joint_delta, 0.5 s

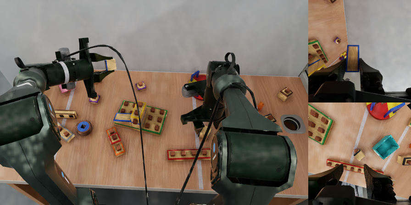R joints -3 89 -56 -1 65 -21, 257 -163 87, -4 1 -100, 33 -94 -2, 53. L joints 24 97 -57 -80 62 -3, 402 138 177, 65 -64 -41, 61 12 78, 31. Camera -112 -31 712, 58 3 -81, 6 -100 0

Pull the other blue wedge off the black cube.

R559534466426508355501 L500500500500500500469
